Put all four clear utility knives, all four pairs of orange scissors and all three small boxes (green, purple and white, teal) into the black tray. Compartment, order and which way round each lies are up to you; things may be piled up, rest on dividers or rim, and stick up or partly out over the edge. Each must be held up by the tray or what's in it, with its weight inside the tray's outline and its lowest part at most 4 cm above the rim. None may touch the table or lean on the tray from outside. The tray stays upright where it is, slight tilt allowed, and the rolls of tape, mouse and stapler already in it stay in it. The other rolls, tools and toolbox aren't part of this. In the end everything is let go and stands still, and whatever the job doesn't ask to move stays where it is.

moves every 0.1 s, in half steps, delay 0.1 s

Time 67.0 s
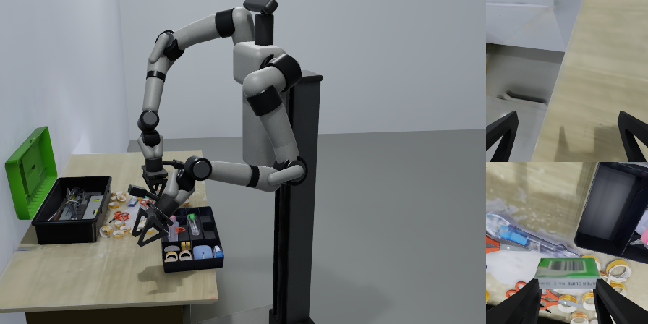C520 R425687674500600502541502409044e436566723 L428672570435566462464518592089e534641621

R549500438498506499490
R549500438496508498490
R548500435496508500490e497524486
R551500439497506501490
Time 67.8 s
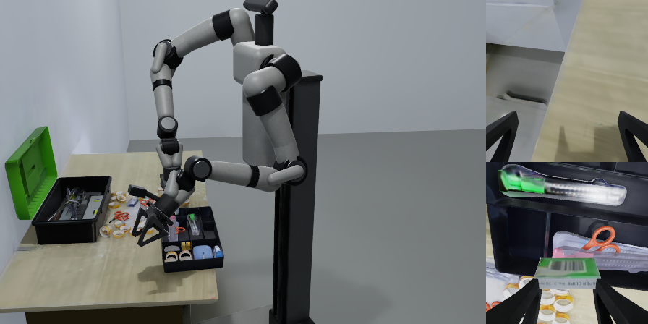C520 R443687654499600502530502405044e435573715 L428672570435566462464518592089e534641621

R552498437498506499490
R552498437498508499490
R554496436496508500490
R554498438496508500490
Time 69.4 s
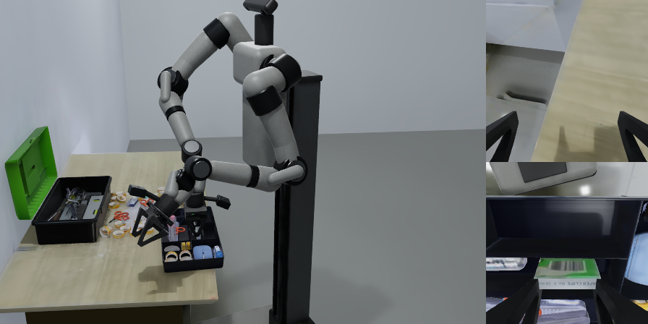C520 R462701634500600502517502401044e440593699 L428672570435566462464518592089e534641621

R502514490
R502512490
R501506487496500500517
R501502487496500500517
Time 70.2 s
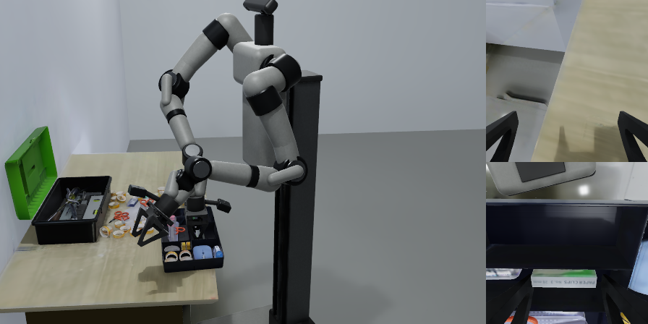C520 R462703633500600501517501402059e441595699 L428672570435566462464518592089e534641621

R500500496
hold
hold
hold
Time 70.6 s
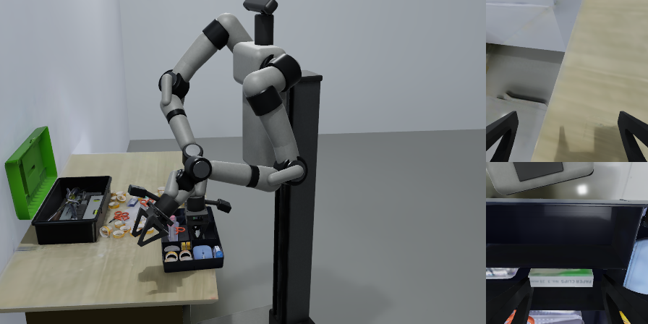C520 R462703632500600500518500402059e441594699 L428672570435566462464518592089e534641621

hold
R499470502
R499436502
R484430517
R462448540
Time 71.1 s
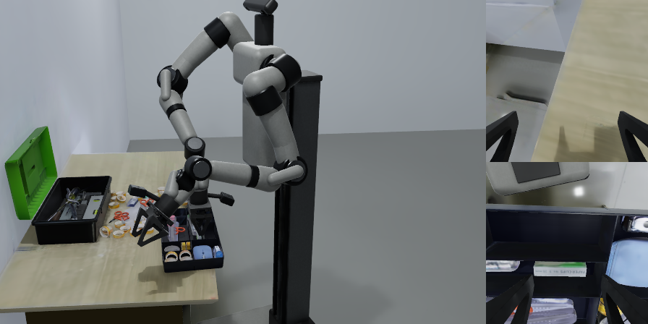C520 R465695631501600498521498402059e440590700 L428672570435566462464518592089e534641621

R453476563506506502500
R455492568504504500500
R459500568503504499512
R462500566503502499512
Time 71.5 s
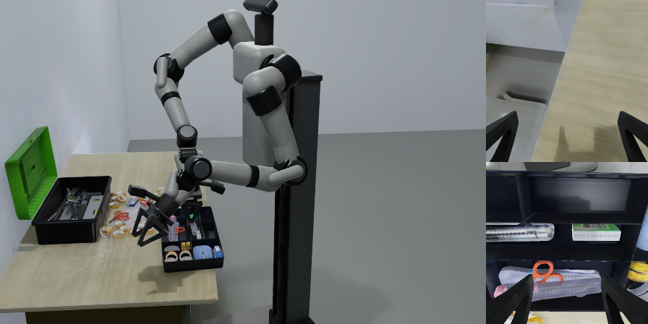C520 R456690641499600499518500402061e436582708 L428672570435566462464518592089e534641621

R463500565501502498507
R463500563
R460500566502502501493
R461498564502502501493
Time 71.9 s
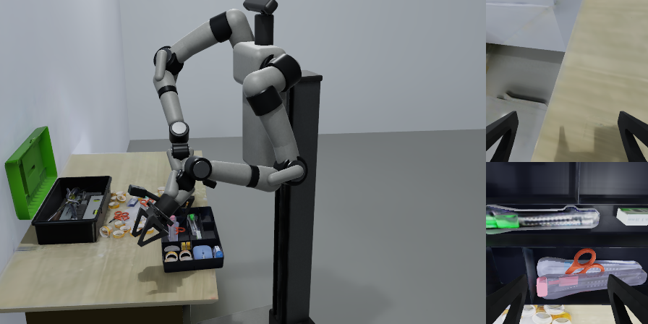C520 R448690655500600500517500402068e436576717 L428672570435566462464518592089e534641621

R462498560500502500495
R460498561
R461500564
R459500563
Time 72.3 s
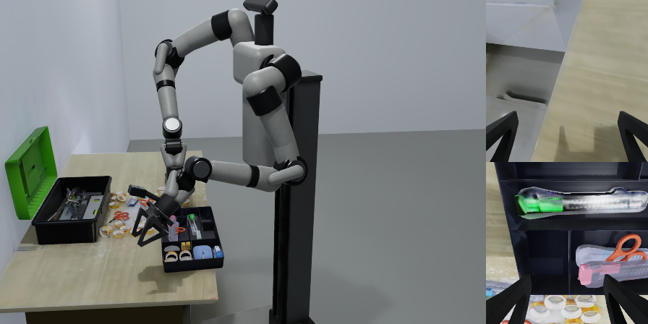C520 R443690665501600500517499401063e436572724 L428672570435566462464518592089e534641621

R458500565
R453500567
R454498565
R456498564
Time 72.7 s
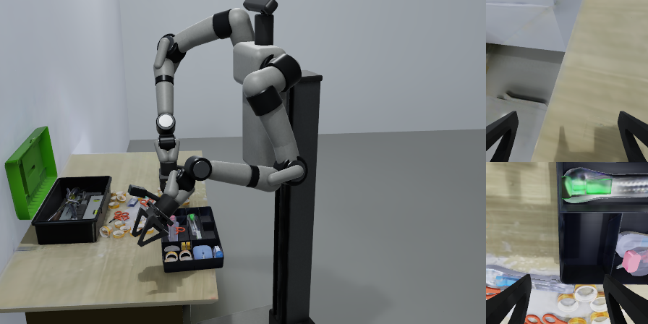C520 R435690678501600499517499402063e437568730 L428672570435566462464518592089e534641621

R458500565
R457500567
R457500567e510494534
R457498567e510494532
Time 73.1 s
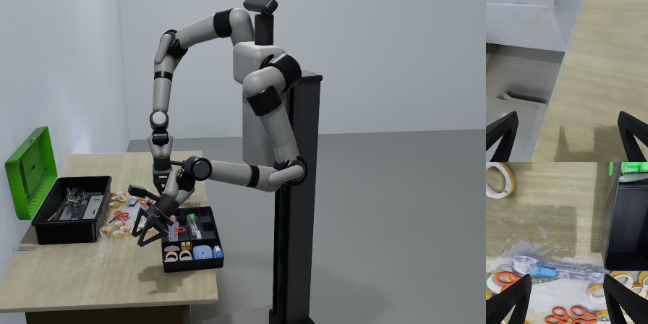C520 R429690689501600500518500402063e439566735 L428672570435566462464518592089e534641621

R456498564
R461502564
R460500561
R460500566
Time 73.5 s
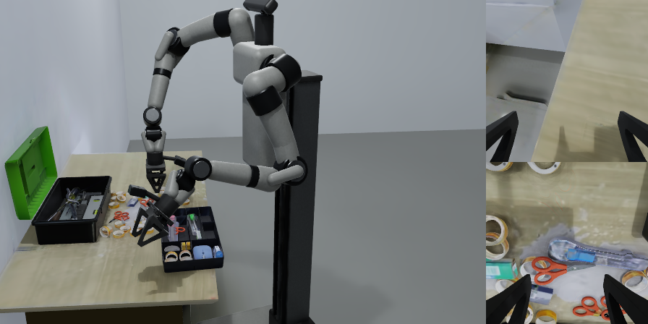C520 R421690700500600499518499402063e440564739 L428672570435566462464518592089e534641621

R461500564
R461500564
R464502565
R468502562
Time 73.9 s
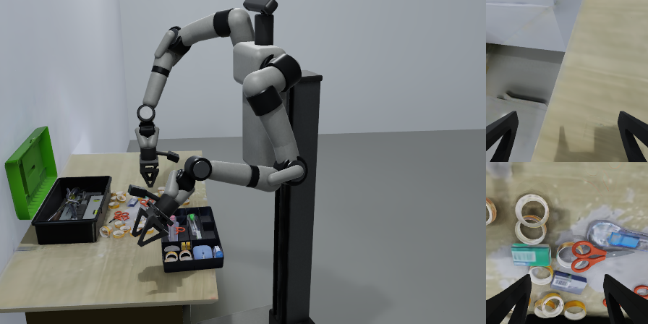C520 R413690712500600500518500402063e441564741 L428672570435566462464518592089e534641621

R478502538
R485516526
R488526519
R490530524
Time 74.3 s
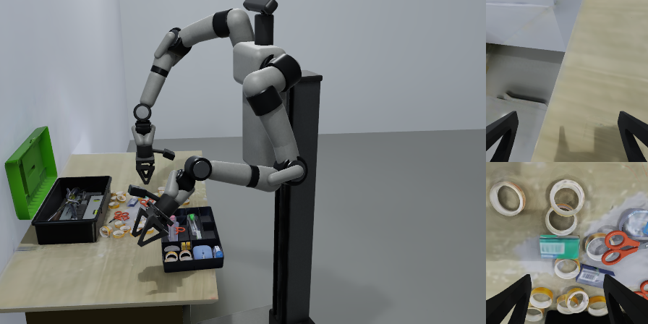C520 R408691721499600500517500401063e441566742 L428672570435566462464518592089e534641621

R498520506
R501518498
R499518497
R498520499
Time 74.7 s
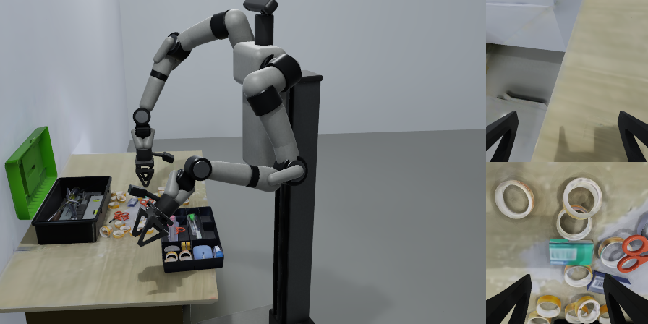C520 R408696723500600500517500401063e441570741 L428672570435566462464518592089e534641621

R499518497
R499514497
R499514497
R496514498
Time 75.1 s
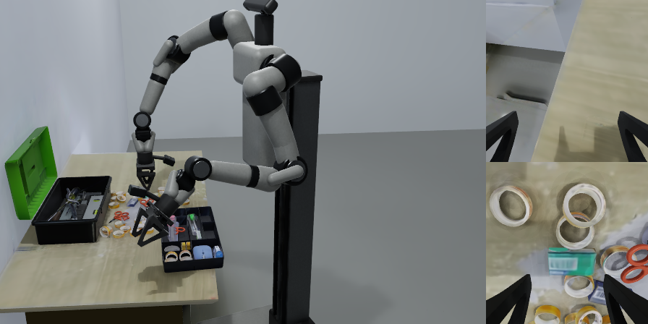C520 R408698723501600501517500401063e440572740 L428672570435566462464518592089e534641621

R497510497
R497506497
R494502498
R494502498
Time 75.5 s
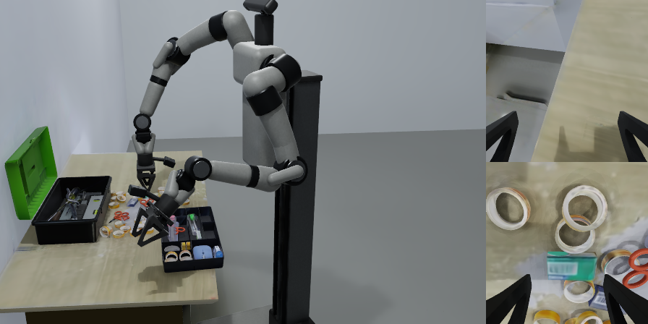C520 R408700723501600501517500401063e440573740 L428672570435566462464518592089e534641621

R496502498
R496502498
R496502498
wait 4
R496518498
R492534499
R501538498
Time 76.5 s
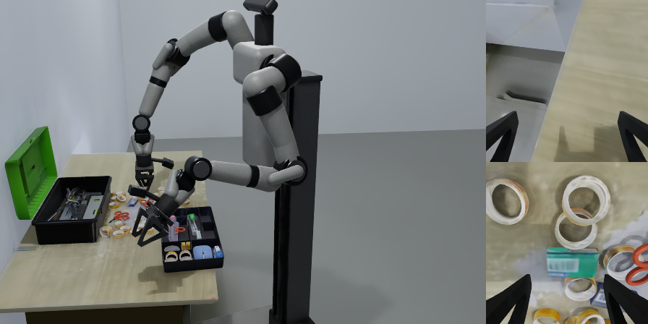C520 R406702723500600501516501401063e440576739 L428672570435566462464518592089e534641621

R508532497
R505522498
R498516499
R501508498500500500460
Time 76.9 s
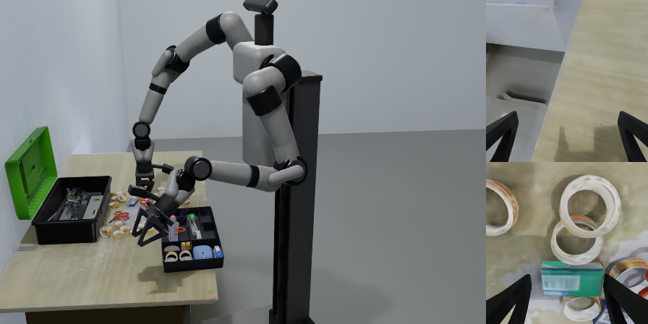C520 R407707723501600500517500401063e439580737 L428672570435566462464518592089e534641621

R501504498500500500460
R502502501500500500460
R502502501500500500460
R503502499500500500460
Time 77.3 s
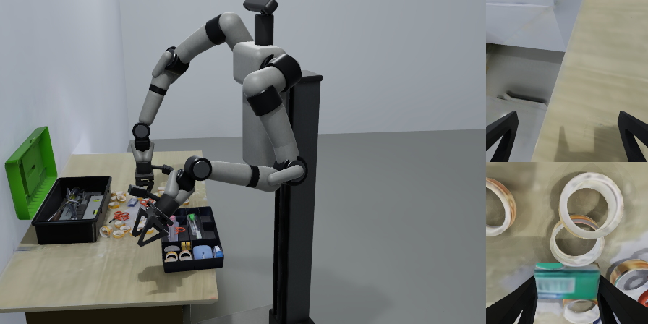C520 R407707723500600500516500401049e439580737 L428672570435566462464518592089e534641621

R502470501
R501440503
R496408500
R486392514
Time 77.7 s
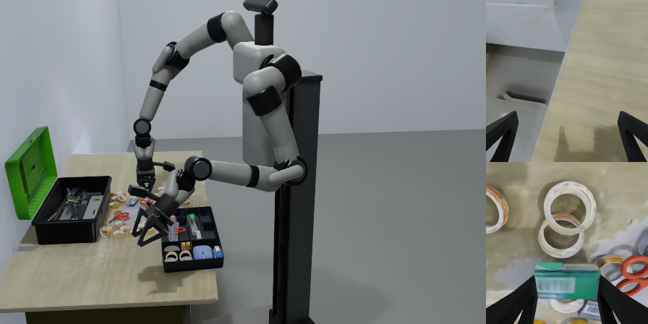C520 R408701720501600498518498402049e440575738 L428672570435566462464518592089e534641621

R493430512
R494474508
R508502508
R508504506
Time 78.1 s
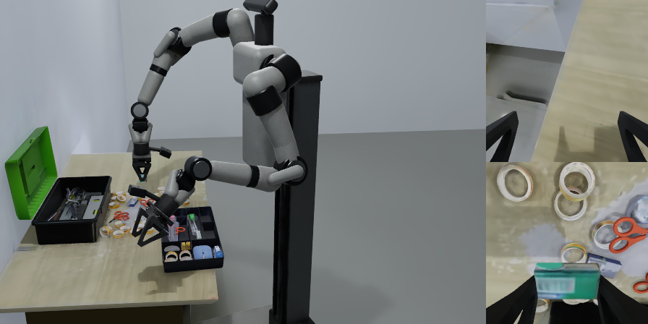C520 R405689722498600499517499401049e441565742 L428672570435566462464518592089e534641621

R507502505
R507502505
R507502505
R503502503
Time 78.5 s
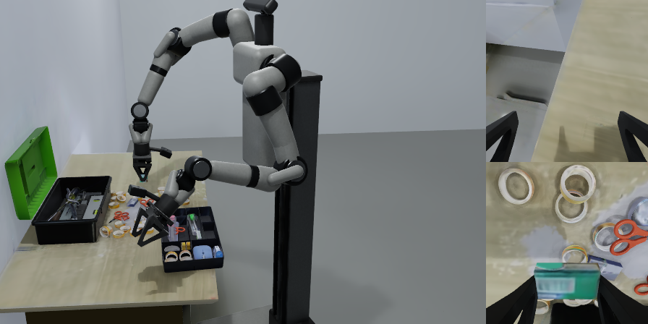C520 R406689722499600500517500401049e441565742 L428672570435566462464518592089e534641621

hold
hold
hold
R514500477500514500490
R526500457500528500490
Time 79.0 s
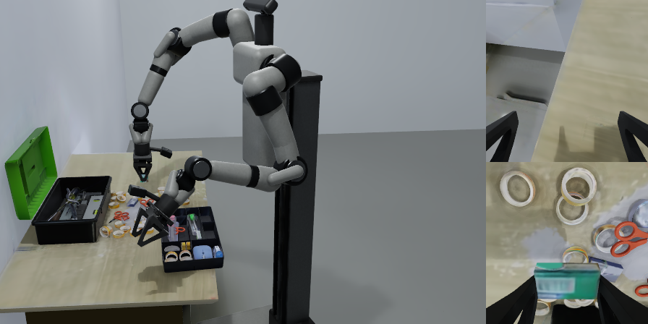C520 R407690722500600501513501401049e442565743 L428672570435566462464518592089e534641621

R534500438497536501490
R529498440499538502490
R527498444499540502490
R529498440499540502490
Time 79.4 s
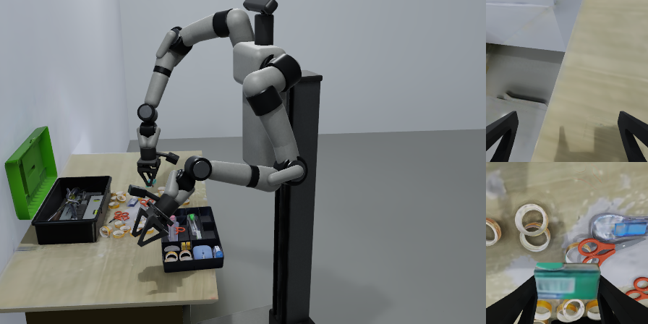C520 R415690709501600500487500401049e442565744 L428672570435566462464518592089e534641621

R533500440499540502490
R535500441500538500490
R533500440500538500490
R531500439499538502490
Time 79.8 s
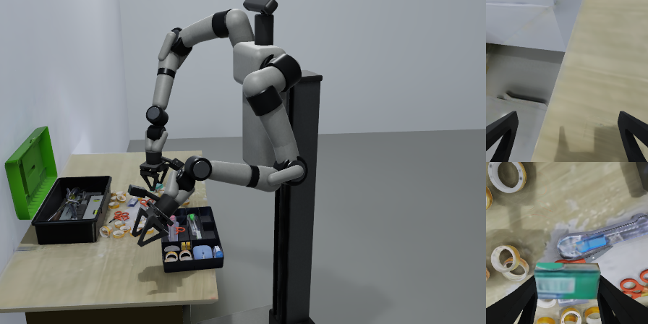C520 R421690699500600501459501409049e442567744 L428672570435566462464518592089e534641621

R537502435497538501490
R541502432498538499490
R538502434498538499490
R538502434498538499490
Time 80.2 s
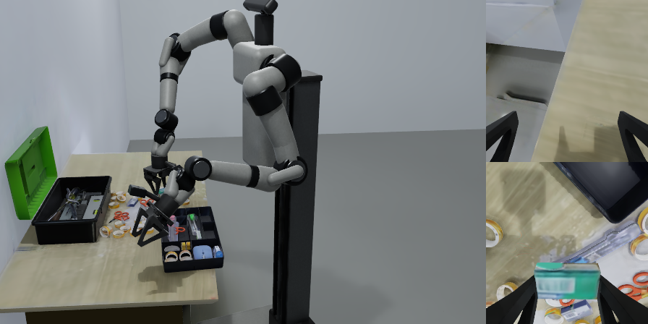C520 R428690689500600501437501422049e440571742 L428672570435566462464518592089e534641621

R538502434498538499490
R539502432497536501490
R536510433497536501490
R537518435497536501490
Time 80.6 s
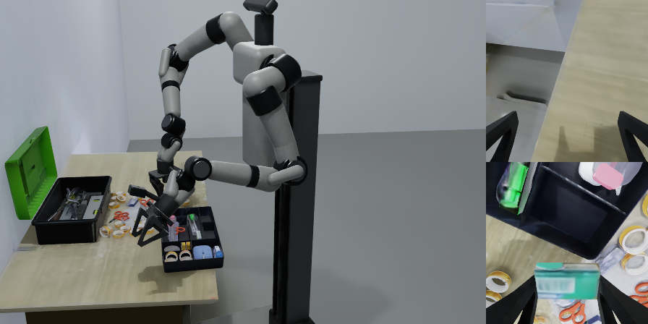C520 R435690677501600501418501442049e439581737 L428672570435566462464518592089e534641621

R526536457499532502490e512588481
R518546477500526500490e516580492
R509540495500516500490
R497534503501508503490
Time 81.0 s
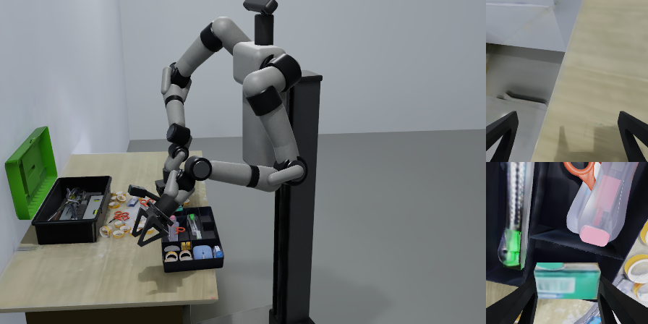C520 R441697669503600500408503461049e440596733 L428672570435566462464518592089e534641621

R489528500
R487524495498502506490
R492520494
R492516494
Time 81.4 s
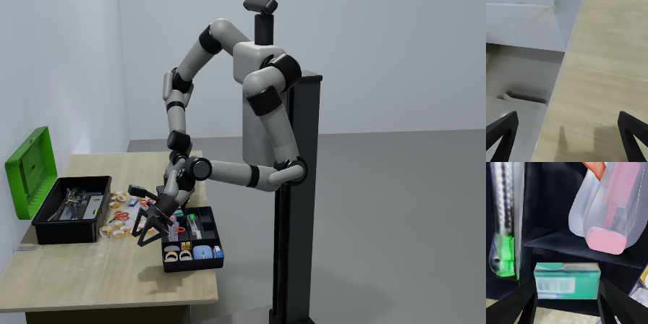C520 R441702671503600501407503463049e442599733 L428672570435566462464518592089e534641621

R488514493
R488514493
R490514494
R490512494
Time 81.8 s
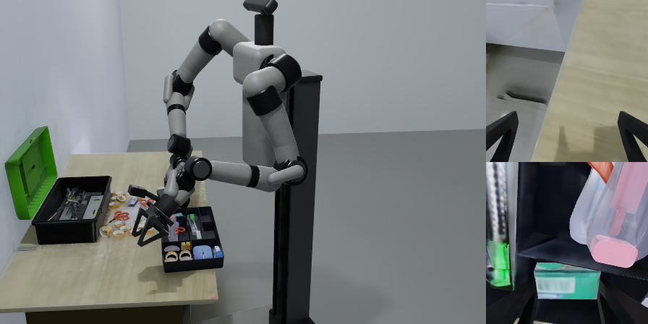C520 R441705670502600501407503463049e442601732 L428672570435566462464518592089e534641621

R488506493498498506514
R488502493498498506511
R487500495498500504510
R489500495
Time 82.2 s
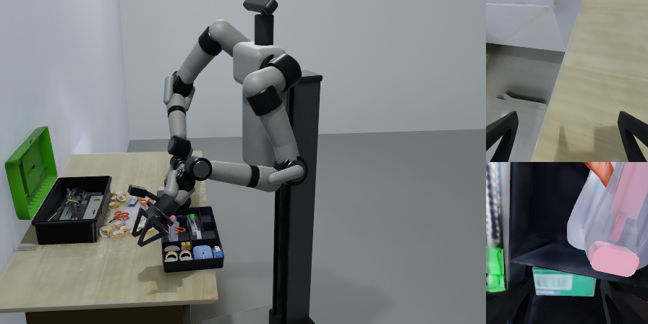C520 R441706670502600501407502463058e443602732 L428672570435566462464518592089e534641621

R491500496
R491500496
R493500497
R494500498
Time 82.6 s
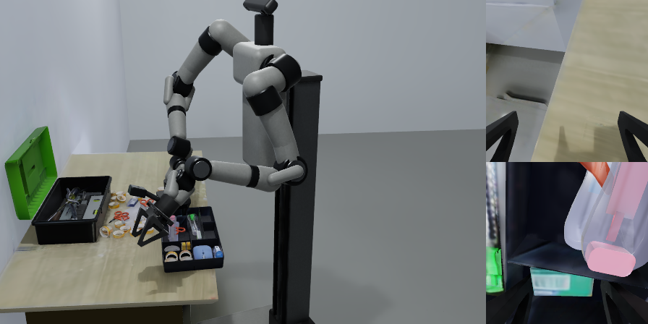C520 R440706670502600501407502463058e443602732 L428672570435566462464518592089e534641621

R494500498
hold
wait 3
R500470500
R500438500
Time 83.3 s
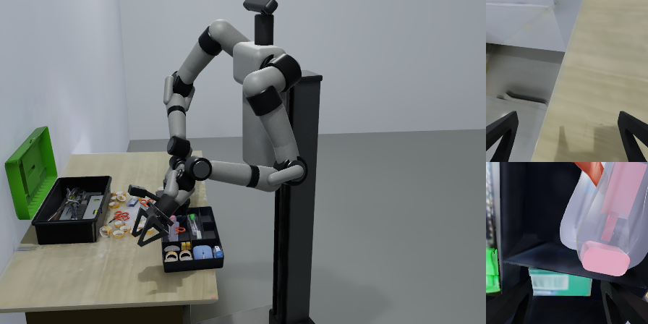C520 R440705669501600500407501462058e442600732 L428672570435566462464518592089e534641621

R491420507500508500500
R476428527504518502500
R460458544504520500482
R454480548503518499482
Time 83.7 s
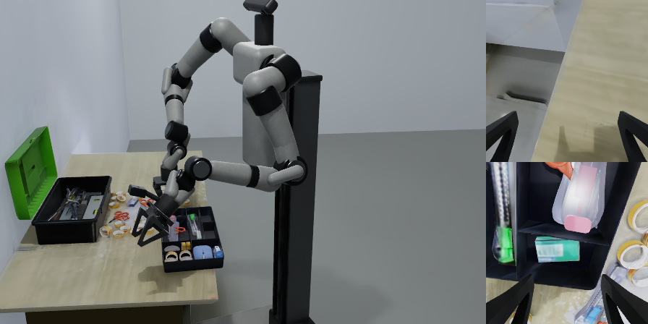C520 R437692670500600499405499468054e441595736 L428672570435566462464518592089e534641621

R452494554503518499490
R455500553502518496500
R453502550502518496500
R452502554502518496500
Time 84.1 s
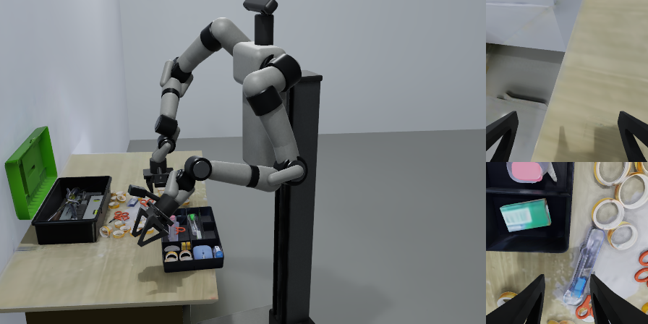C520 R426689678498600499402498480039e441591742 L428672570435566462464518592089e534641621

R457502552502518496500
R457502552502518496500
R455502551502518494500
R455502551502518494500
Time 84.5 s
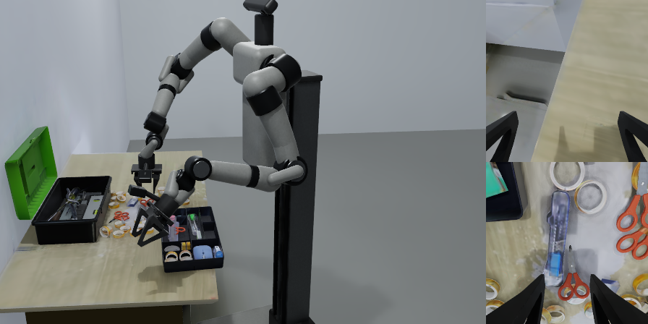C520 R414689686497600499400497491039e442588746 L428672570435566462464518592089e534641621

R456502549500518496500
R459502548500518496500
R458504550502518496500
R461506547500516496500
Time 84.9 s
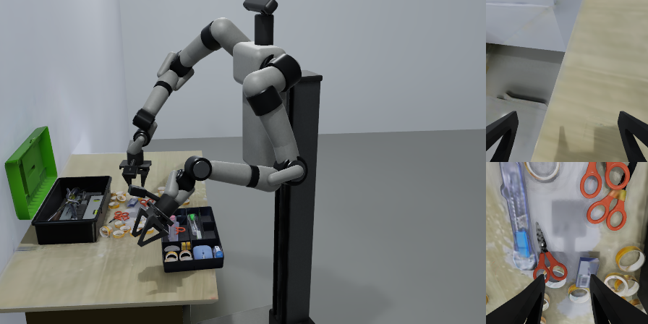C520 R403688695497600500400497503039e442586748 L428672570435566462464518592089e534641621

R482506529500510496500
R493520523500508494500
R496530516500508494500
R496534516500506496500
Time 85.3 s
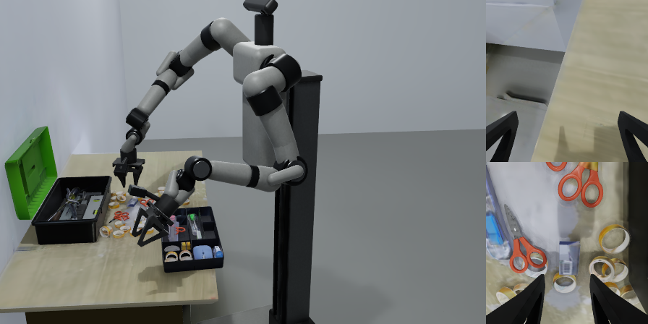C520 R397690702497600501401497511039e442586748 L428672570435566462464518592089e534641621

R504522500
R507520499
R506520500
R507522499
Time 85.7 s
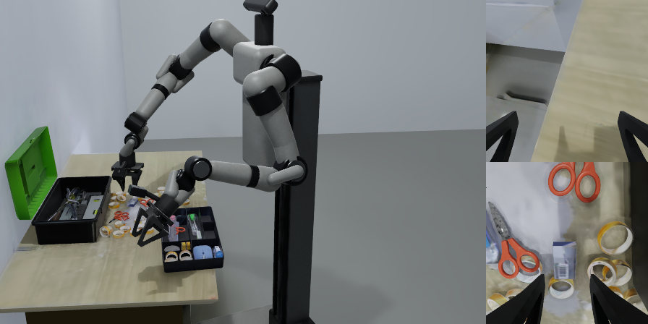C520 R396694703498600500401498513039e442588747 L428672570435566462464518592089e534641621

R510520497
R508516497
R507516499
R505518498
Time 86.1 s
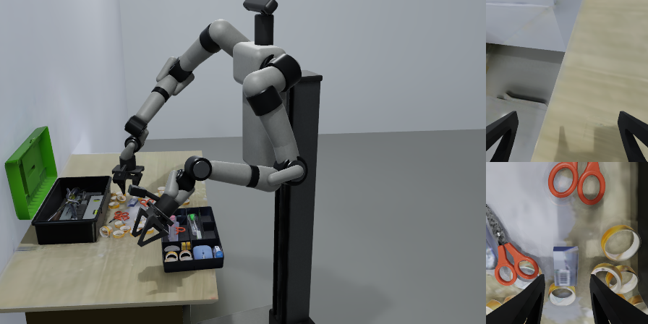C520 R396697703498600500401498513039e442590746 L428672570435566462464518592089e534641621

R507514499
R508508497
R505504498
R504502500
